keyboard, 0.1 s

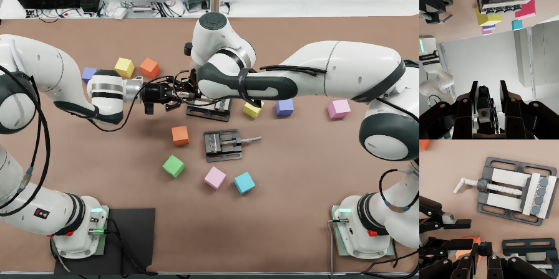R -54 826 495, -16 99 -1, 99 16 2, 15. L -88 851 510, 98 17 4, -1 -17 99, 31. Camera 1035, -1 93 36, 100 1 0

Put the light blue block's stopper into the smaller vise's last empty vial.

R> d3 f4 s7 L> a4 r2 j1 x1
